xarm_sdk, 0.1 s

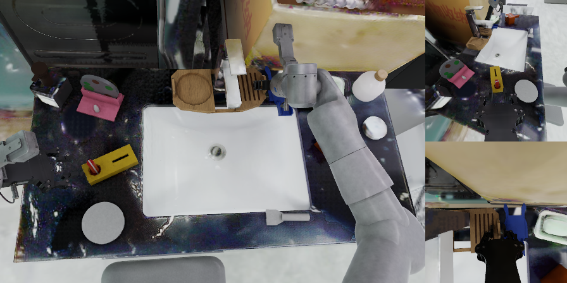R 624 -285 193, 50 2 -87, 4 -100 0, 26. L 382 199 262, 27 -74 -62, -94 -34 -1, 31. Camera 161 -5 1012, 34 -14 -93, -7 -99 13
right.set_servo_cartesian([623.6, -284.7, 193.1, 179.9, -30.0, 2.5])
right.set_gripper_position(318)
left.set_servo_cartesian([381.8, 198.8, 261.5, -179.3, -51.7, -70.9])
left.set_gripper_position(377)

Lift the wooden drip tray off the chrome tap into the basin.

right.set_servo_cartesian([626.5, -286.8, 191.8, 179.8, -30.0, 2.5])
right.set_gripper_position(0)
left.set_servo_cartesian([381.8, 198.9, 261.5, -179.4, -51.7, -70.8])
left.set_gripper_position(382)
